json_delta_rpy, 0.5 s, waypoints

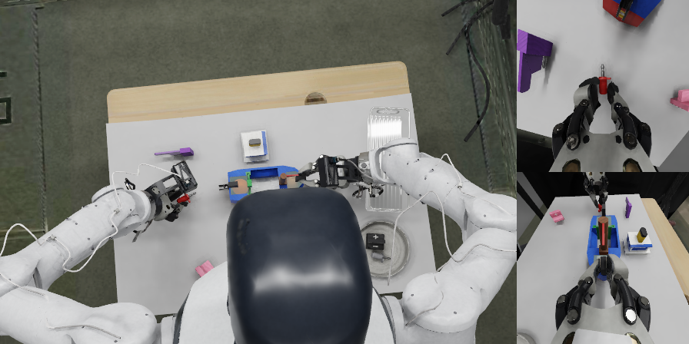R 321 -96 99, -1 94 -34, 100 1 0, 11. L 301 205 41, 16 -47 -87, -91 -42 6, 13. Camera 93 29 1625, 16 -1 -99, -9 -100 0

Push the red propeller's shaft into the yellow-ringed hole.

{"right": {"grip": 0.00}, "left": {"position": {"x": 13.0, "y": -38.3, "z": -12.8}, "rotation": {"roll": -6.8, "pitch": -5.4, "yaw": -18.5}, "grip": 0.00}}
